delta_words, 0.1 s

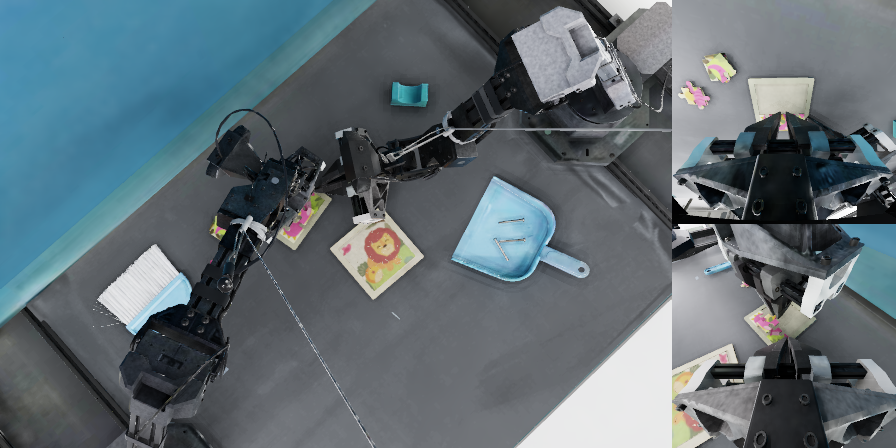R -29 1380 278, -84 52 -17, -20 -1 98, 0. L -78 1366 250, 2 100 2, 57 -2 82, 6. Camera 1396, 0 99 16, 100 0 0

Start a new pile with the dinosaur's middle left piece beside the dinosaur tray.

R right 1 down 2 tipright 1 L left 12 near 20 ccw 6 close 6
